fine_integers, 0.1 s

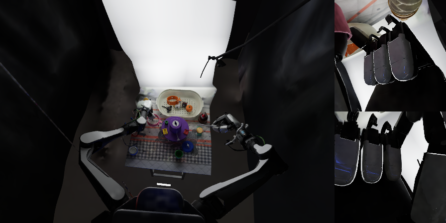R 454 -277 110, 16 98 -13, -95 18 24, 13, tips 36 90 69, 38 51 74, 22 74 7, 37 72 -7, 50 71 -23. L 544 103 57, 17 -57 -80, 96 28 0, 2, tips 26 -84 74, 25 -55 75, 19 -76 9, 34 -74 0, 49 -77 -18. Camera -94 -8 1162, 52 1 -86, 4 -100 1
45365,-27650,10961,-10278,15467,12043,1328,3613,9013,6873,3797,5061,7383,2187,7422,667,3745,7222,-657,4962,7147,-2257,54378,10290,5715,15468,20672,-5073,220,2560,-8438,7384,2531,-5454,7490,1898,-7583,899,3439,-7424,13,4878,-7724,-1837

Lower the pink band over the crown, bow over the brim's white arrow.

45363,-27637,10959,-10275,15465,12048,0,3611,9071,6889,3797,5043,7390,2188,7422,668,3745,7222,-657,4961,7147,-2258,54602,16415,8818,17397,19797,-5156,0,2559,-8452,7390,2531,-5444,7495,1897,-7582,897,3439,-7424,13,4877,-7724,-1838
